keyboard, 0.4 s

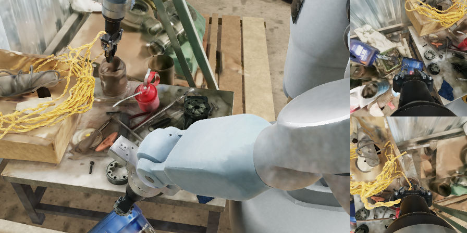R -223 738 1030, -19 98 8, 39 0 92, 23. L -124 751 450, -37 91 20, 48 0 88, 29. Camera 891, 0 70 71, 100 0 0

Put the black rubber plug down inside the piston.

R> a1 f56 x13 L> x1
